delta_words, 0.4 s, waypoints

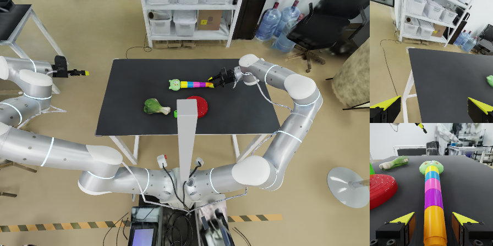R 198 990 889, -90 44 -3, -3 2 100, 49. L -618 806 793, 48 66 57, 88 -37 -31, 85. Camera 1023, 1 87 49, 100 -1 0

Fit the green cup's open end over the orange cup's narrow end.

R left 60 up 45 near 56 tipnear 1 cw 2 tipright 20 open 1 L right 0 tipaway 0
